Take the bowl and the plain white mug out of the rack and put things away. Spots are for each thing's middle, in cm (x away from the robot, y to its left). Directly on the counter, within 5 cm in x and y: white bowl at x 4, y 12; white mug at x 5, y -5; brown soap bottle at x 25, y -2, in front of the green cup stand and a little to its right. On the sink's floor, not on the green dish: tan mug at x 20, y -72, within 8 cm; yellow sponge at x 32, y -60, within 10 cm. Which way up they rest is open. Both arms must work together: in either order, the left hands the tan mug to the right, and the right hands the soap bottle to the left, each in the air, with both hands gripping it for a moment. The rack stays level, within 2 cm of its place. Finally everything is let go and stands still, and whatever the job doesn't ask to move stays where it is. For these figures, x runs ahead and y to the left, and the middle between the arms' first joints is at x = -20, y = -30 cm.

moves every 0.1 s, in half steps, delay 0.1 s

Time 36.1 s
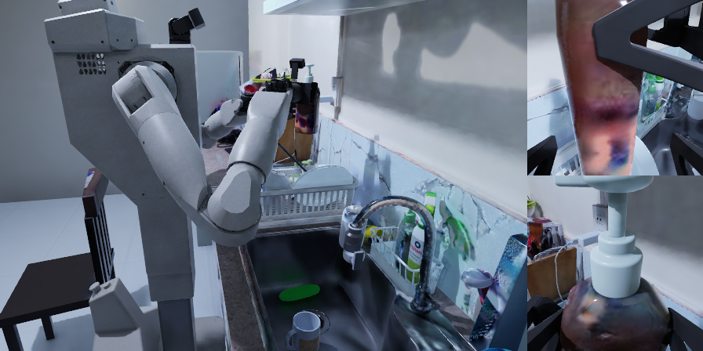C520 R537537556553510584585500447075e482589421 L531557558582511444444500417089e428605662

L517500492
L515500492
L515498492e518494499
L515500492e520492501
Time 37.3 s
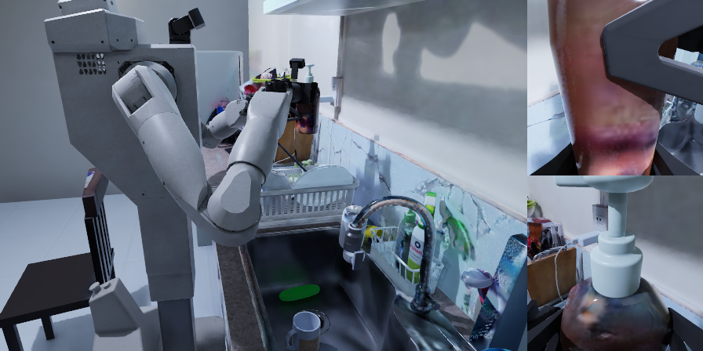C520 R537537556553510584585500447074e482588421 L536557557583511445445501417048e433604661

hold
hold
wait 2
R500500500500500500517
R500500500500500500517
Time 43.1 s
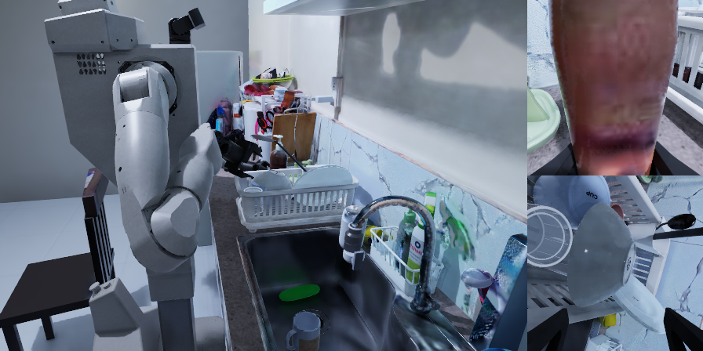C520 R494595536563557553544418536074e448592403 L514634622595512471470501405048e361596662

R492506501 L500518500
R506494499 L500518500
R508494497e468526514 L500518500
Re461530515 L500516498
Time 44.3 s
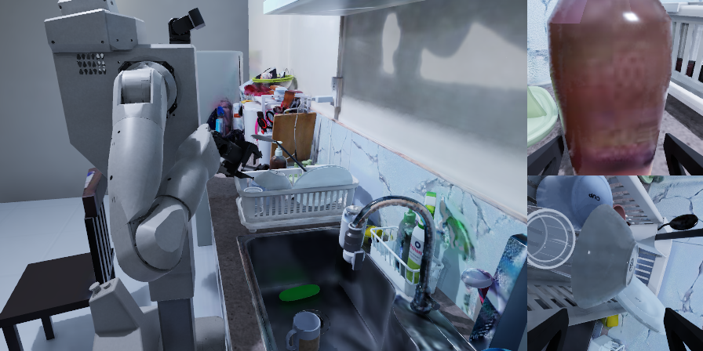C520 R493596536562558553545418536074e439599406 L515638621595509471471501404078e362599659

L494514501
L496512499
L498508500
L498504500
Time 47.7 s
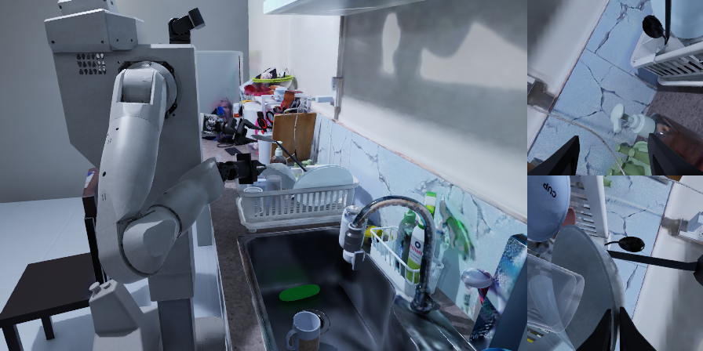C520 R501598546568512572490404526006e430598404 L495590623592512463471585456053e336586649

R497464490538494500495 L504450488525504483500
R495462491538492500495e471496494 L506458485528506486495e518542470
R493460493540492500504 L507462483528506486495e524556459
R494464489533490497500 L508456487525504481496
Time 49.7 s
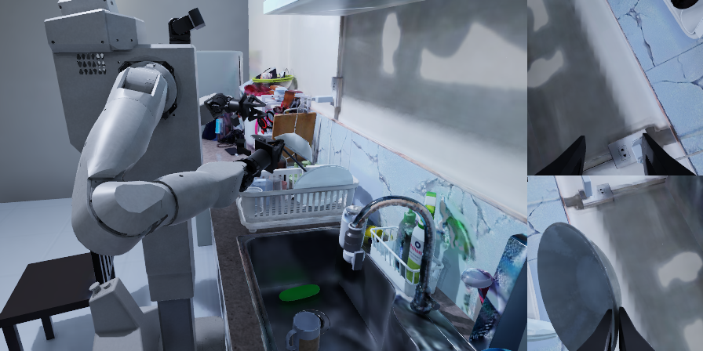C520 R515571524561470574499407463006e432573388 L502560610592506460513588545044e356605648

R531446468525504524500 L510472475528506486500
R529450478525502526500 L514472476528506486500
R533450485525500526500 L514474472526506486500
R531452498524498528500 L520478471528504486500
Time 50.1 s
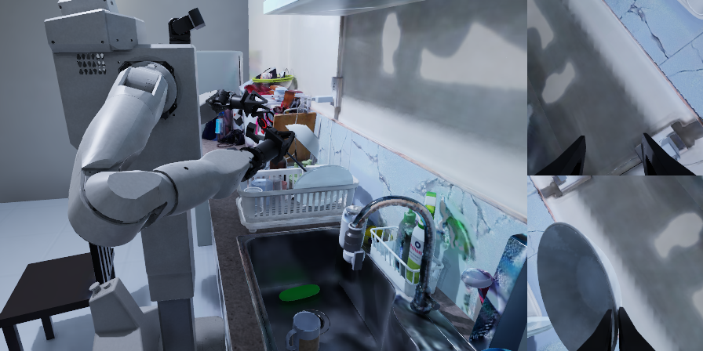C520 R524562517570473566518417447006e433569387 L505555606591506459523575562044e364603655

R531454509525496526500 L523480469528502486500
R531454521525494526500 L527478470529502484500
R532454527525492526500 L529478470527502484500
R533458535523492526500 L531482468527502484500
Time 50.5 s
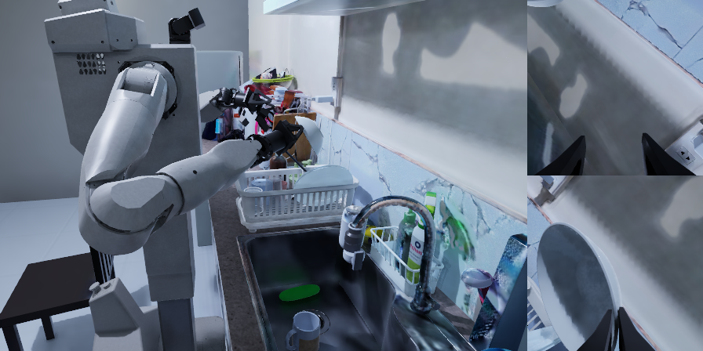C520 R530558519574482565538432438006e436576390 L510552599590505458531559574044e373601664

R533460539523492526500 L533484468529500484500
R534460541525490526500 L537486469529500484500
R534458541525490526500 L539482469529500484500
R535458539523492526500 L539480469529498484500
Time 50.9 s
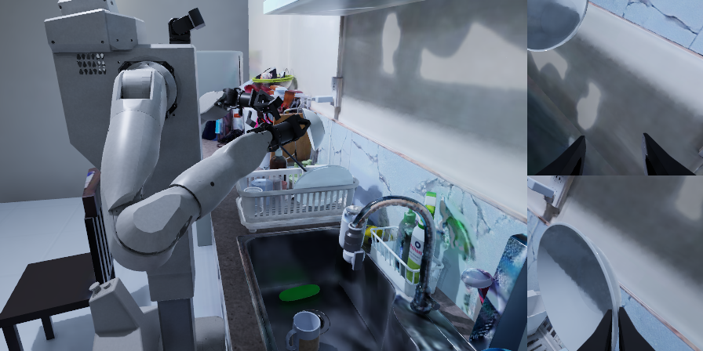C520 R536556527573491568556451433006e443589400 L516551592590504458537541583044e386597671

R533460539523490526500 L539480469529498482500
R532460541525490526500 L541480466529500480500e586484521
R531464539521490523500e550554574 L541480468529500482500e585490512
R520468527514494514500 L531482478522498487500e566494508
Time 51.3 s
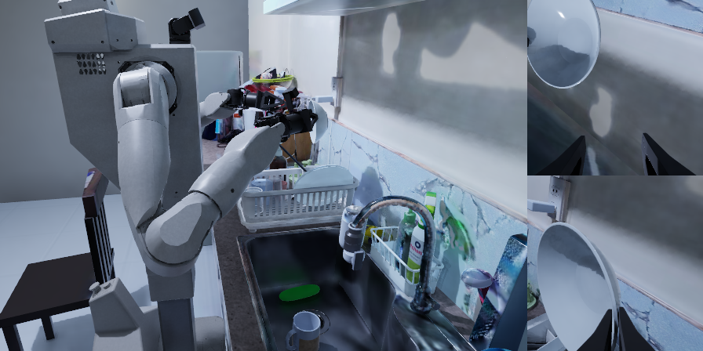C520 R543553534570498571569474432006e452600411 L522550586591503458540524588044e399594675

R515468522515496510500 L527482480520498487500e556498502
R516472518514496512500 L523484483516500490500
R518474517512496512500 L518490488511500494500
R514474516511496508500 L513492492509500493500
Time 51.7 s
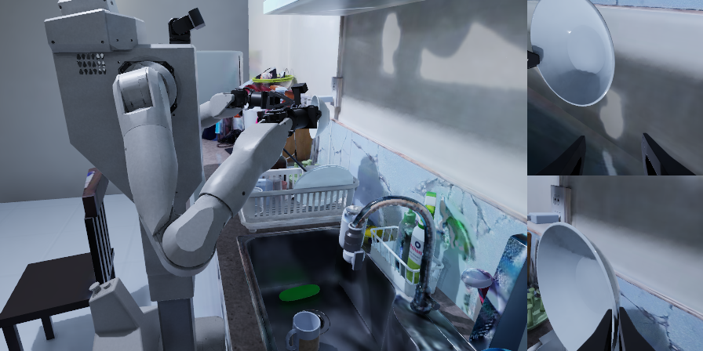C520 R546552539567501574574487433006e458606420 L526548582591501459541510591044e408594676

R508474511510496503500 L509496493507500495500
R508478511510498503500 L509498493507500497500
R508482511507498505500 L509496491508500497500
R508480513509496507500 L512494490509500495500
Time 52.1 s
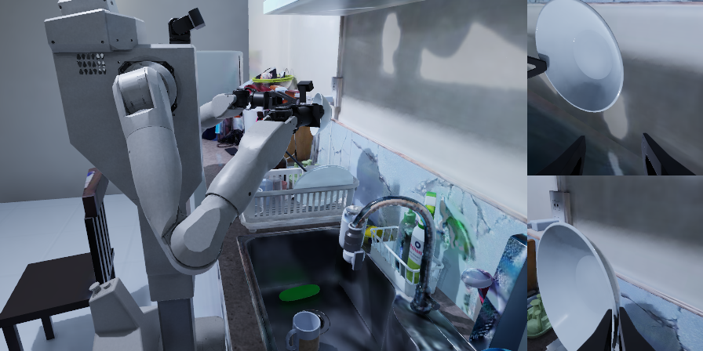C520 R548551541566502575575494434006e461608425 L528547581591500459541505591044e412594676

R508476511509496505500 L512494490509500495500
R505478507508498501500 L509496495
R502478502 L504496499
R500482500
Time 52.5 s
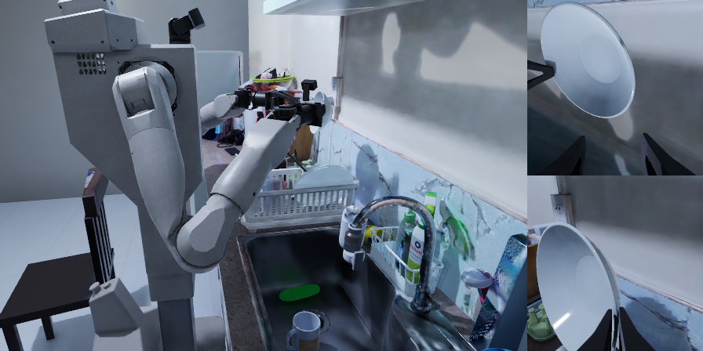C520 R549550543564503577577500436006e463609428 L530547580591500459541500591044e415594675

R500482498
R500482498
R500482498
R500484500
R498490500
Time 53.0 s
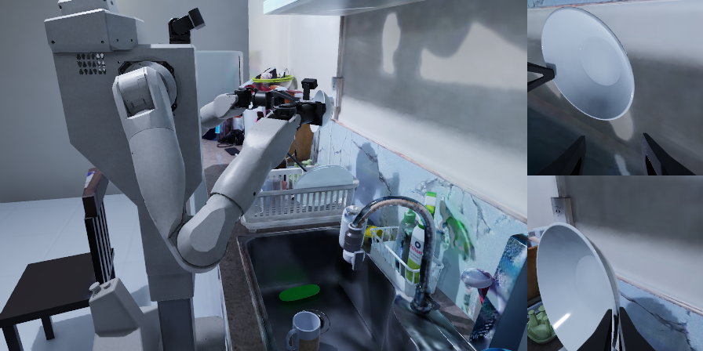C520 R550549543564502577577500436006e463609428 L530547579591500459541500591044e415594675

R498496500
hold
hold
hold
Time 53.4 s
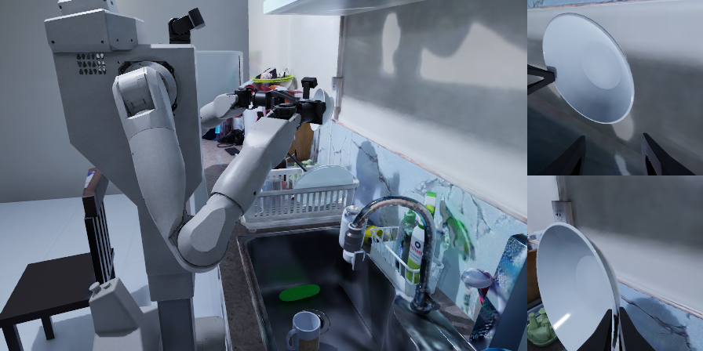C520 R549548543564501577577500436006e463609429 L530547579591500459541500591044e416594675

hold
L524510501497504508500
L548520503496506516500
L541514508496502512500
L536506501497502508500
L531508492497506510500
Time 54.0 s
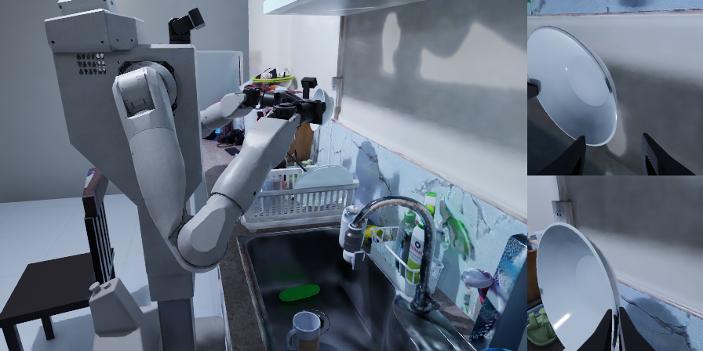C520 R549548543564501577577500436006e463609429 L537550581590506458542504591044e420596673

L537510493497506510500
L530504502
L521500495
L516504488
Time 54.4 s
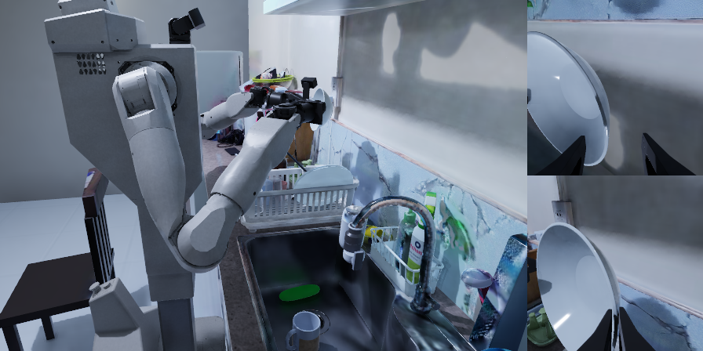C520 R549548543564501577577500436006e463609429 L543551580589510455544507589044e425597671

L516500488
L515498492
L515500496
L513502494
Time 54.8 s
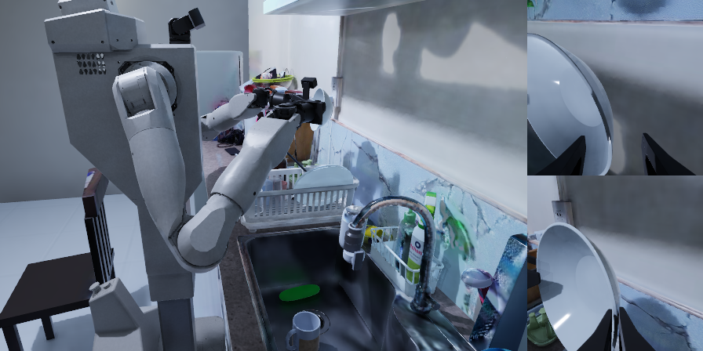C520 R549548543564501577577500436006e463609429 L546552578589510455545507589044e428598669

L513502492
L509500495500500502460
L502498498500500502460
L500498500500500500470
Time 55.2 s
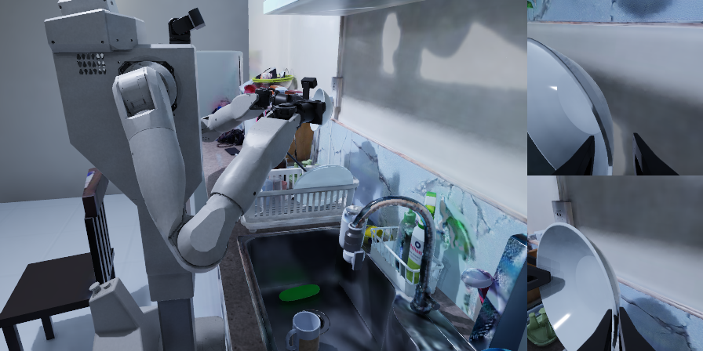C520 R549548543564501577577500436006e463609429 L548552577588510454545507589020e430599668

L500500500500500500491
L500502502500500500494
L502500502500500500494
L502500502500500500494
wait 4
R500500500500500500530
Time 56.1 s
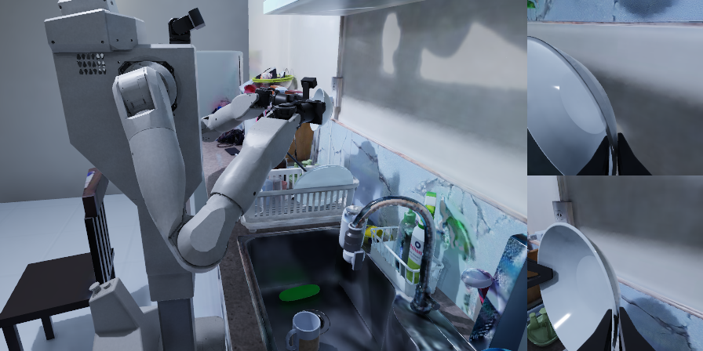C520 R549548543564501577577500436006e463609429 L548552576588510454546508589007e431599668

R500500500500500500530
R500506502498500502521
R499510504 L496490497
R502506502 L495488495
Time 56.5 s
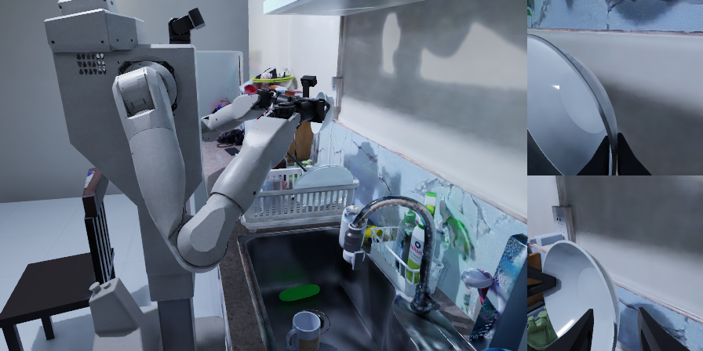C520 R549546543565499576576500435034e463609429 L549554578588513455544507589007e431599668

R502504502 L497492495
R500504502
R483502481
R466502459
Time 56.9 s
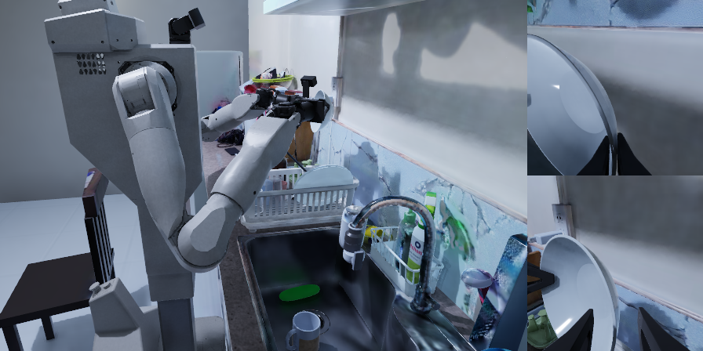C520 R549546543564500576576500436034e462609428 L549553577588512454545507589007e430599668

R460514442497502504500 L484506514489496505494
R464528440493504507500 L468512528478492509494
R480542443490506511500 L456522536472490512494
R491532466493504507500 L467534519482496514494
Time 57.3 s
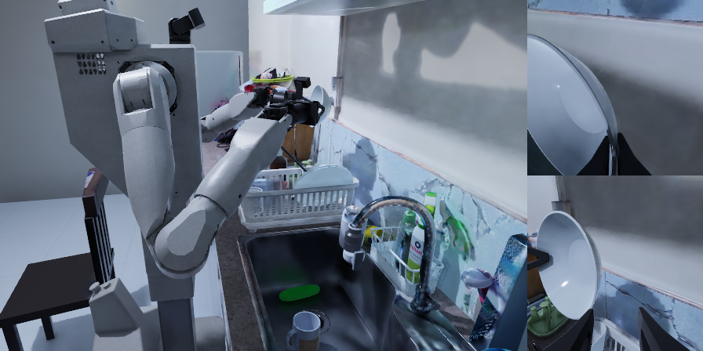C520 R543547532566502575575500434034e454606419 L545551581590508457541517590007e426600668

R499538465493506509500 L467530521482496514494
R501524478495504507500 L475516517485496508494
R503536464492508511505 L468512524481494507494
R501524478495504507505 L474524514486496510494
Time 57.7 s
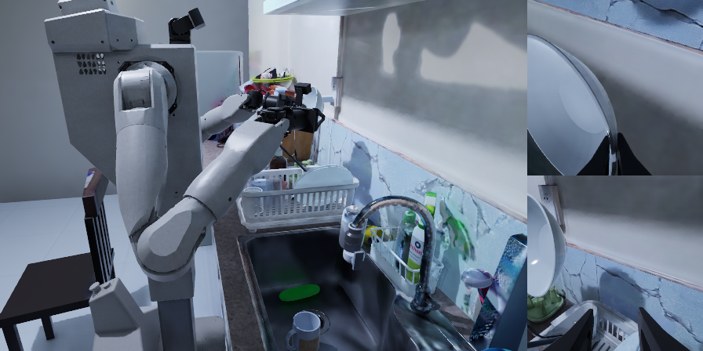C520 R543553525569509572572501431035e447604413 L539555586591509459536531588007e415602668

R503534464493508509500e477472464 L464522527478492511494
R507542454490510513500e472464456 L453528534471492516494
R508554443486512514500 L443526544463490517494e398504493
R508552443486512514500 L437540545461490521494e385506485
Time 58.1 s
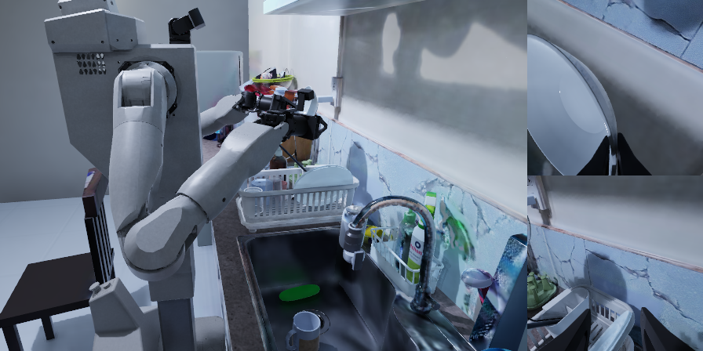C520 R544558518572517567568501427038e443599408 L534557592592509463529546584007e405603668

R506558444486510516500 L430544548458488522494e376508476
R510558447488512516505e474458460 L427542554456486522494e366510464
R514562447486512516505e480452459 L421546557454486524494e357512453
R515562452484512516505 L417552559454486526494e349508442
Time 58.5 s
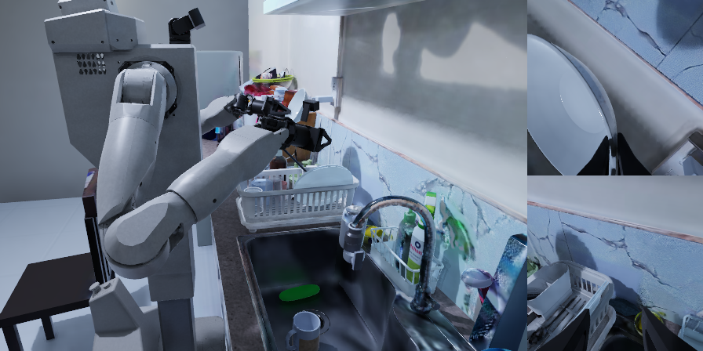C520 R546568508575530559562501421041e438594402 L525561599594511467520562576007e390604665

R517562454486512516500 L412558562454484526494e342506433
R520566462488512516500e503468478 L408564565454484528494e335500426
R523568467488512516500e513462478 L406568565456484528494e332492419
R526568473484512514505 L403570567458484526494e332486415
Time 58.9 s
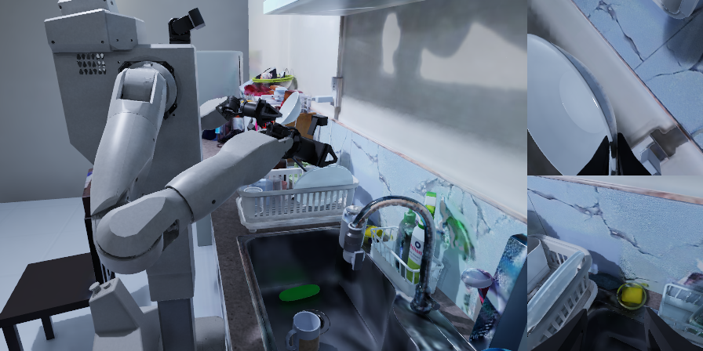C520 R549580500576543549555500416044e437589398 L517567606594514471509576565007e374605659

R531558478484512512504 L403574567460484526494e336482407
R534556491488510510505e536496505 L404578565462484527494e341478400
R533558497490510511500e540494506 L404580563466484527494e350478391
R537554497488510510500 L407580559470486526494e363480385
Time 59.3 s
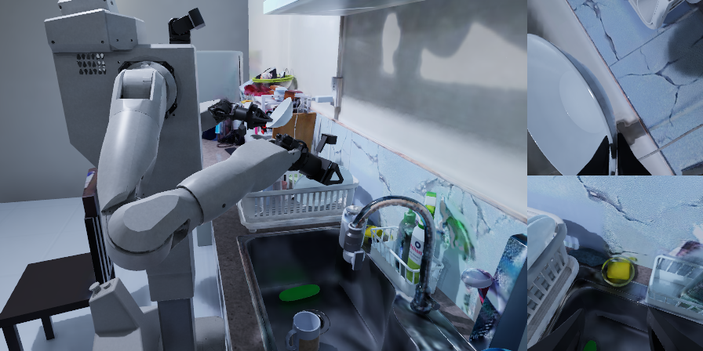C520 R554595497574555539549497413049e442587398 L507574615595520475496585552007e357604649

R541546496487510508500 L411578554473488522494e380484381
R540550506491510509500e545518527 L418576547477490521494e400488382
R535560511490510511500e545510523 L427570540481490519494e423492390
R538556505490510511505 L440560536484492516494e446498401
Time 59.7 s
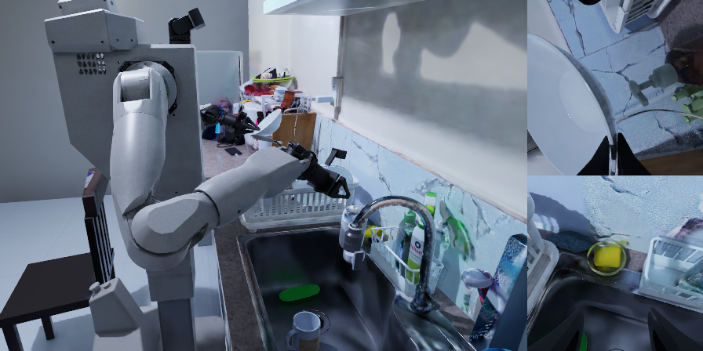C520 R560605497572562530543492410050e448590402 L495584624594528479482589541007e340602634

R547544499489510506505 L449552529484494514494
R541550508491510509506e544518533 L454548526486494512494
R532564513490508513500e546510531 L452548525488496512494e477504422
R542554516492508511506 L450550525488496512494e487514409
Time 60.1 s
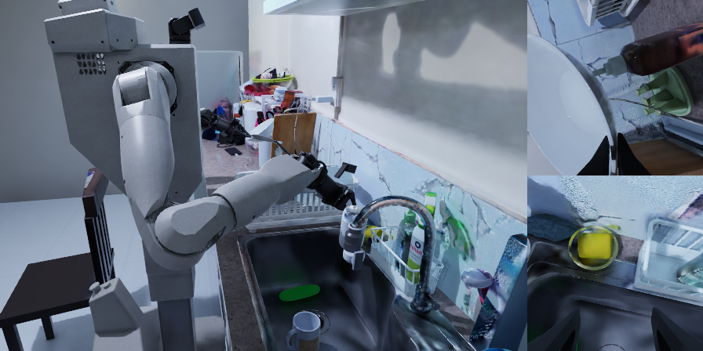C520 R566620498568571519538488408055e457594408 L484596633591537484469590531007e331601618

R557538512491510505500 L452550527484494512494e493518408
R556534532495506503507e556510545 L455544530484492510494
R551538542497502504506e561498539 L456544526486496510494
R560524543500502502509 L454544524488498510494e495502451
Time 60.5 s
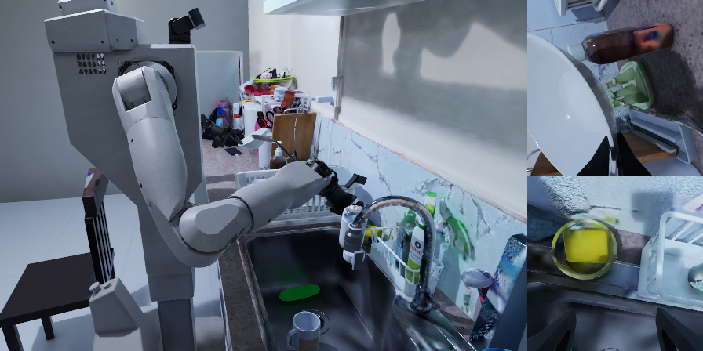C520 R574631502564576511535484408063e466597417 L475605640589544487459589521007e329602604

R576504535501504496507 L452550523488496512494e500508443
R564500544503500496509e556494543 L458550522486492510494
R548514547502498500506e554486534 L461544517488496510494
R529508526 L458550514494498515494e498498473
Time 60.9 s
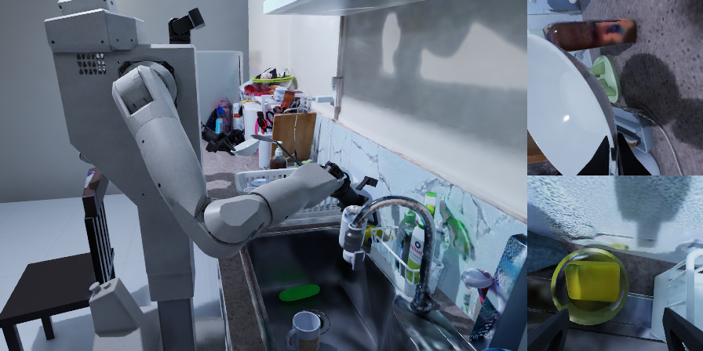C520 R585635509564576510534484407073e475597424 L466615647585552488450585513007e327602597

R523488505 L454558511495498520494e501504466
R508488501 L461558506495498518494
Re514472484 L465554503498500516494
Re517466480 L464558499501500520494e499498482
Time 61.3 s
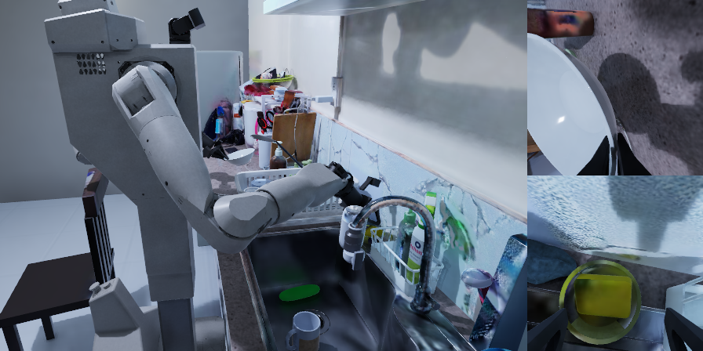C520 R588635512564576511534485407075e480596426 L457627651577563491437577509007e326601593

R507490493 L462562498501500522494e501502478
R512486490 L479538495500502512494
L487528492499502506494
R491512505e514472486 L489528490499504504494
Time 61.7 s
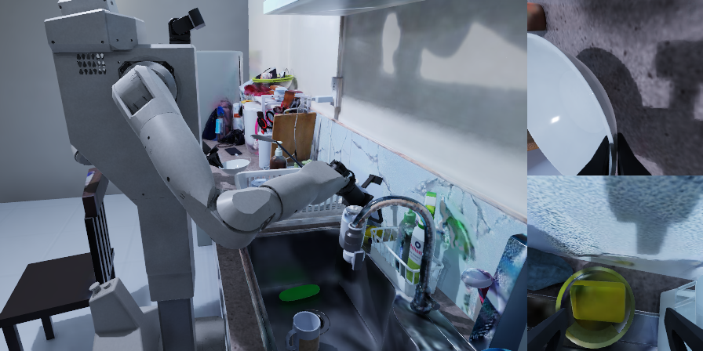C520 R590633511565575511533485407075e481593425 L450637652568573494427568508007e326601590

R493510503e516470486 L487534492499502506494
R505492495 L489528492497502506494
R515480492 L494520489
L497518490e504504486
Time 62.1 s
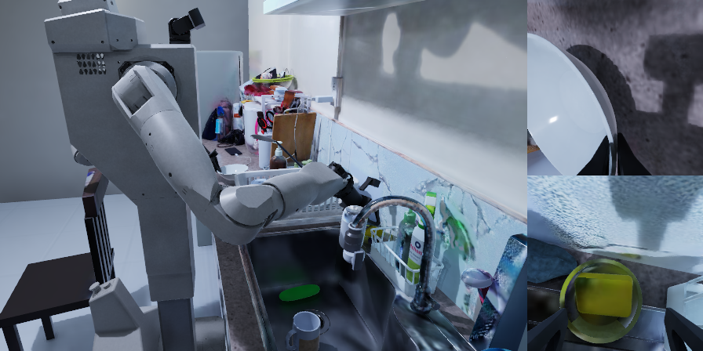C520 R589634511565576511534485407075e483589423 L447643652564577494424564508007e326601589

R489516505e511478492 L497518490e504504486
R489514505e512476490 L500516488
R502496498 L504512488499506496494
R515480494 L504512488499506496494
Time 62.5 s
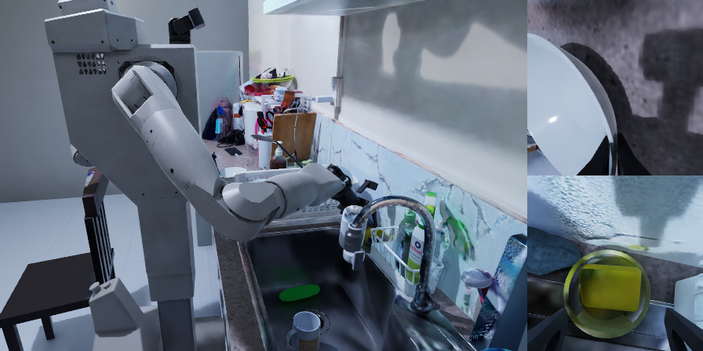C520 R587637512563577511535485408075e484587422 L446646652563577495423563508007e327601587

R504494499 L501514490
R494510501 L499510490
R492514503e507484495 L499508490498504500526e493494505
R494508501e507486495 L501506490498504500526e493494507
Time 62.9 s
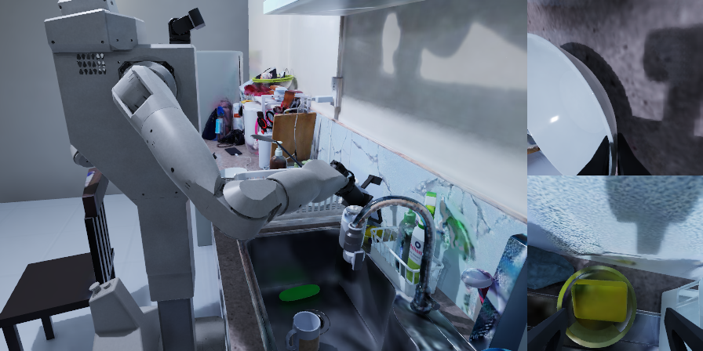C520 R589634511565575511534484407075e485586422 L446647652565576494425565509009e327601587

R504492499 L499506490498504502521
R508488497 L495508493
L493508493
R494510501 L495506495
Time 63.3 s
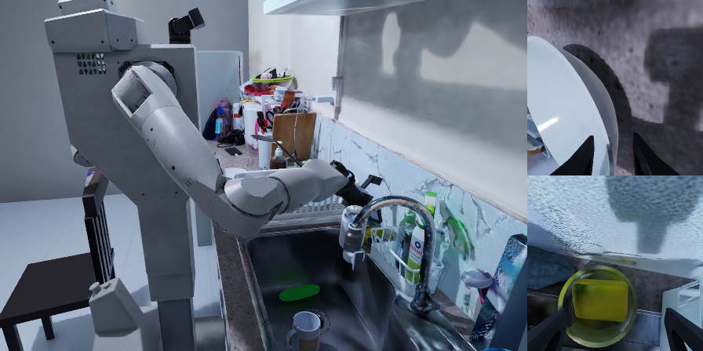C520 R589633511565575511534485407075e486584421 L447647652565575494425566509030e327601587

R496508501 L499502496
L501502496
hold
hold
